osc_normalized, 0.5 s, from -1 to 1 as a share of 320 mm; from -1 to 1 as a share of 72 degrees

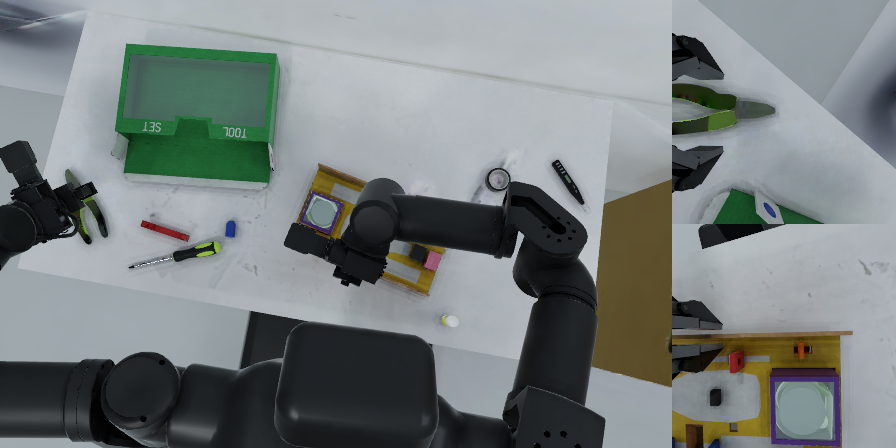R 228 12 62, 1 0 -100, 98 -21 1, 14. L 266 606 52, 28 20 -94, 58 -81 0, 70. Camera 153 29 1191, 13 3 -99, 17 -98 0

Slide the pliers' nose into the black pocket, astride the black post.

[0.001, 0.001, 0.000, 0.000, 0.000, -0.001, 0.71, 0.025, 0.019, -0.088, 0.000, 0.002, -0.001, -0.32]
